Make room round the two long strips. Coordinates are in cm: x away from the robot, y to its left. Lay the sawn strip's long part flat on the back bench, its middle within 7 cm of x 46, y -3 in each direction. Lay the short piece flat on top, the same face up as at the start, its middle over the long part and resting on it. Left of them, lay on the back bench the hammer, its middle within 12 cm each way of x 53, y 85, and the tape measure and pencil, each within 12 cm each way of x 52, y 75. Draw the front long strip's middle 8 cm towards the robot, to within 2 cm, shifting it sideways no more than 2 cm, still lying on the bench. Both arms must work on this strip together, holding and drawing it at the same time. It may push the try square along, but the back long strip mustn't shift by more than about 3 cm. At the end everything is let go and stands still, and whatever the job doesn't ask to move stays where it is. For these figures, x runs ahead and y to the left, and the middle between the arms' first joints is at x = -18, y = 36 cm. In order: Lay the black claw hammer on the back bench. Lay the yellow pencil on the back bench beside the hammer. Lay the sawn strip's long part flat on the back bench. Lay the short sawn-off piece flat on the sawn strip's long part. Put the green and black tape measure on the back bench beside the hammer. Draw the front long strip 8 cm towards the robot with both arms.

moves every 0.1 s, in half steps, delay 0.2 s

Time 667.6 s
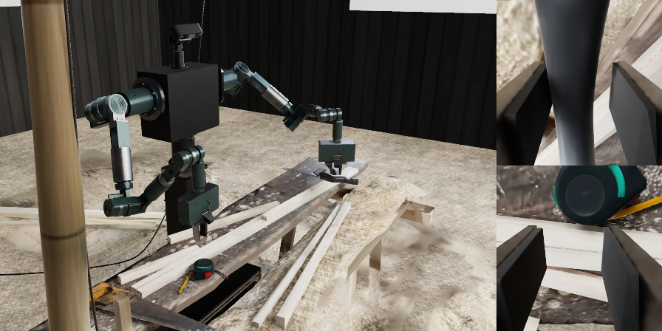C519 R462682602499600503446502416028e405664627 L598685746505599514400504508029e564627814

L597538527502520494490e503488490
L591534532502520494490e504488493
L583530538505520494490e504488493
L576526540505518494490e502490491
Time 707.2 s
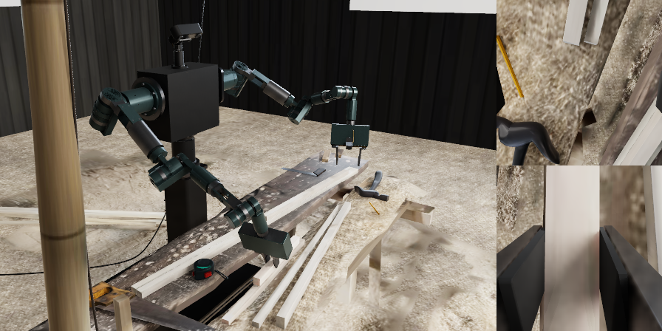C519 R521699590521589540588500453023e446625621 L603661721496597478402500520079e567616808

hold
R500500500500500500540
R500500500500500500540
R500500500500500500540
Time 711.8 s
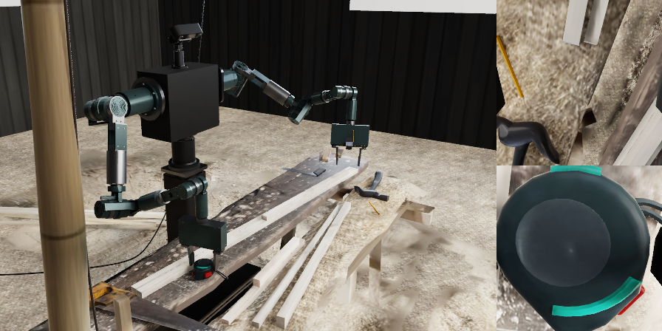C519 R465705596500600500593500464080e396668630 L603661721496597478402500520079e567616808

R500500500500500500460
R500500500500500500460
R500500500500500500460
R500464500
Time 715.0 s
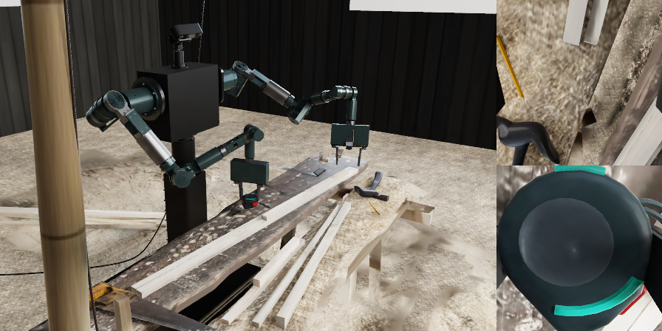C519 R501695708500600500595500469064e436653662 L603661721496597478402500520079e567616808

hold
R500522500e494504500
R500562500e484516500
R497570500e482516500
R496536499e492508501
R500506500
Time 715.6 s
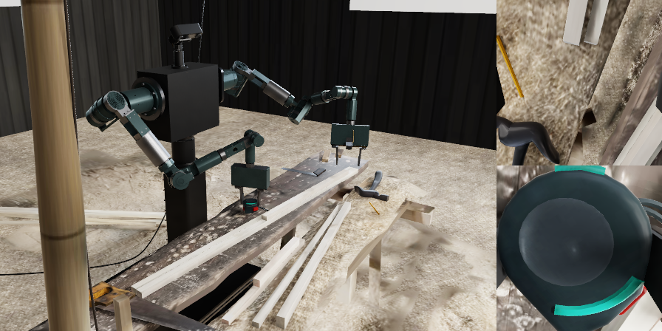C519 R502702708500600500595500468064e435654662 L603661721496597478402500520079e567616808

hold
hold
hold
R500500500500500500515
R500500500499500502515
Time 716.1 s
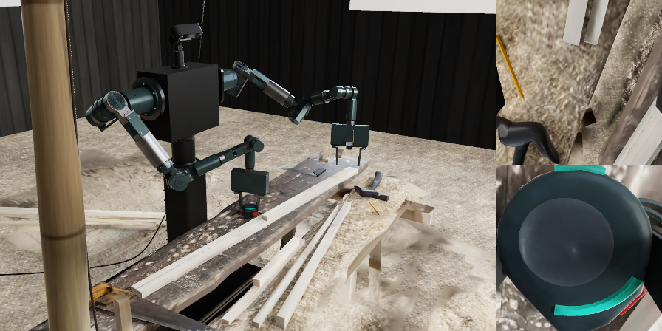C519 R501705707499600500595500469064e434655662 L603661721496597478402500520079e567616808

R500500500499500502511
hold
hold
hold
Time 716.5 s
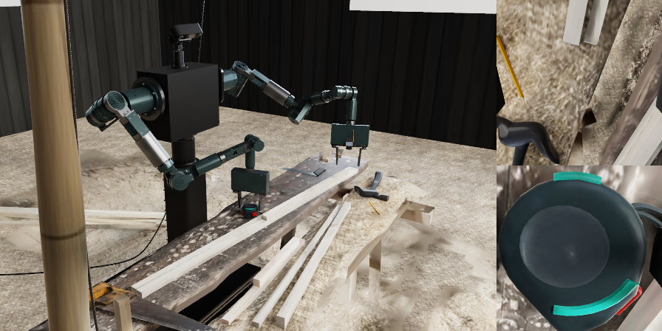C519 R502705708500600500595500469078e435654663 L603661721496597478402500520079e567616808

R500464500
R499428502
R496416483496514492500
R490418463493530486500e507492464
R494454476495518490500e505492470
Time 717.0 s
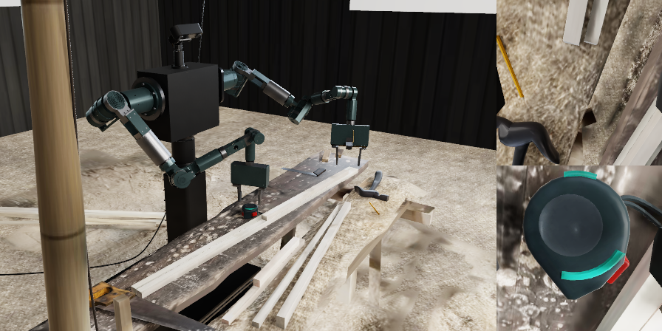C519 R501693707501600499594498465078e436653662 L603661721496597478402500520079e567616808

R503490490
hold
hold
hold
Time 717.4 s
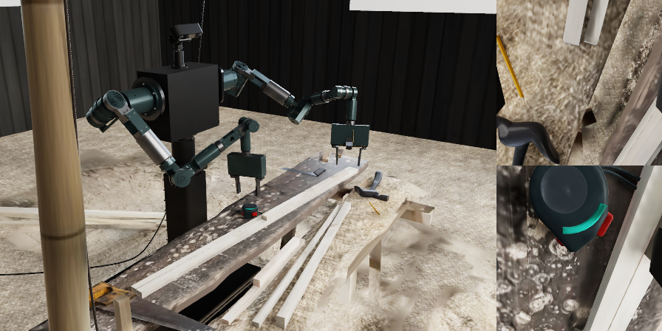C519 R500687703505600496590494457078e436653658 L603661721496597478402500520079e567616808

R496510483503504500500e485512490
R486534436505512497500e452538464
R470558380504520493500e413562439
R447570340496526492500e380568425
R429564330491526492500e369558426
R425548350488520493500e377542438
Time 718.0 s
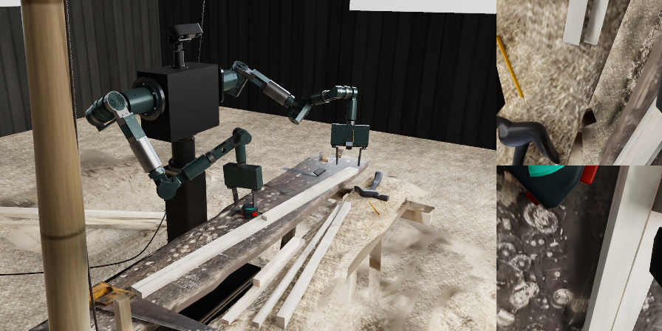C519 R494697681510599496583490446078e421661648 L603661721496597478402500520079e567616808

R447528405491512495500e419522463
R477512462496506499500e466508484
R495502493
hold
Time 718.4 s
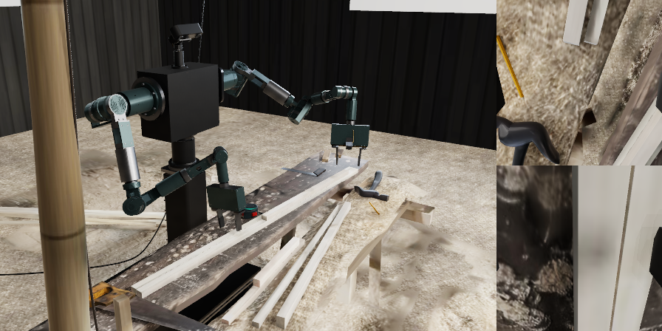C519 R483704659513599489577483438078e404668639 L603661721496597478402500520079e567616808

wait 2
L487514497503502500500e497508495
L454548490510504498500e484534484
L408590482518508497500e467568474
L360618476519512496500e447596466
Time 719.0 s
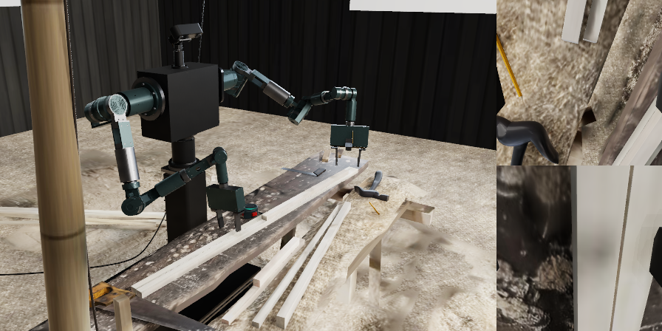C519 R483704659513599489577483438078e403668638 L600666721497598481402501520079e564622807

L317624471517512496500e426616467
L289612471511512496500e403624466
L269588470503510497500e384624470
L268558477494504500500e371616480
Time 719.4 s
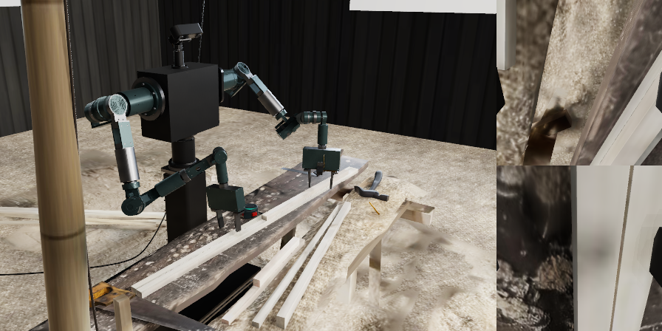C519 R483704659513599489577483438078e403668638 L569687716500600493404502527079e553639801

L276524481486498507500e365600486
L306494488482492509500e372578494
L343478493483488511500e388558497
L385474497485488511500e412538499
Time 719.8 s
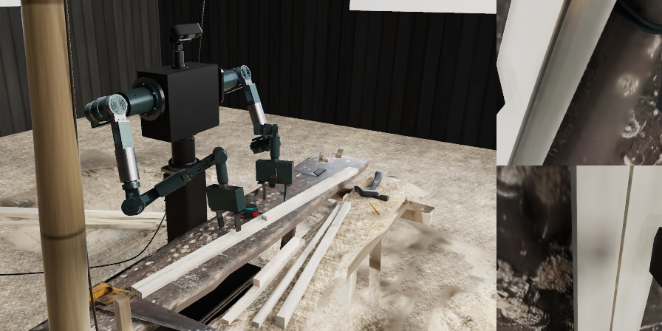C519 R483704659513599489577483438078e403668638 L523696711501599488404504527079e527661796

L435482500492492506500e448520500
L476492501e480506499
L494500500
hold
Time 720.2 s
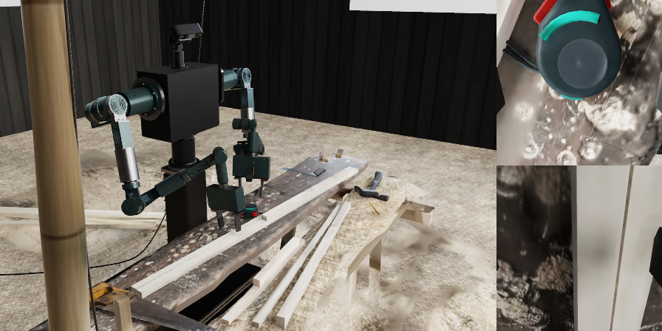C519 R483704659513599489577483438078e403668638 L502692711496598479402500519079e511669796

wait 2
L499532492e498504512
L500592482e494514532
L499604489e493514536
L499554502e497508519
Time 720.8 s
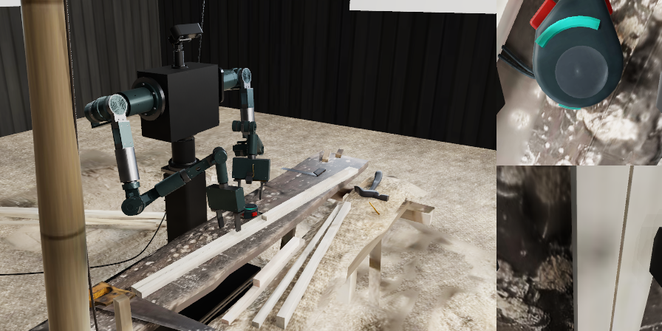C519 R483704659513599489577483438078e403668638 L502701708496597478402500519079e510670798

L500512503
hold
hold
hold
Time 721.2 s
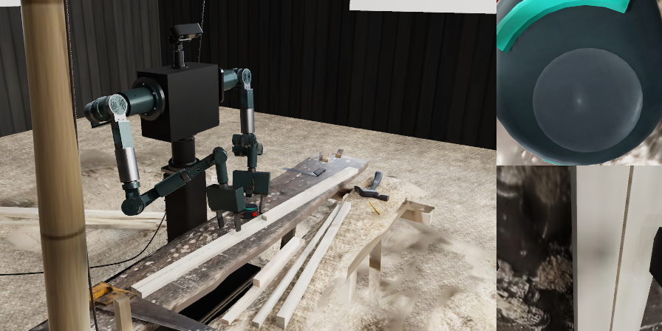C519 R483704659513599489577483438078e403668638 L502708708496598480402500518079e509671801

L500500500500502500460
L500500500499502502460
L500500500500500500460
L500500500500500500460
L500500500500500500460
